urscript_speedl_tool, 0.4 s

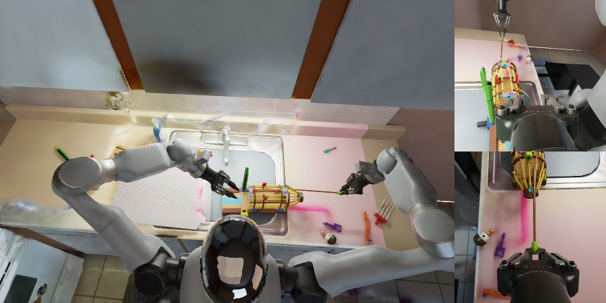R 513 1088 456, -25 97 2, 9 0 100, 12. L 47 1012 419, 75 60 -28, -22 -16 -96, 37. Camera 1228, 1 85 52, 100 -1 0

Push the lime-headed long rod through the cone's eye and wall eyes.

speedl(in_tool([0.032, 0.023, 0.007, 0.05, 0.02, -0.23]), a=5) # right
rq_move(255) # right
speedl(in_tool([0.000, -0.085, -0.115, -0.20, -0.28, 0.38]), a=5) # left
rq_move(161) # left
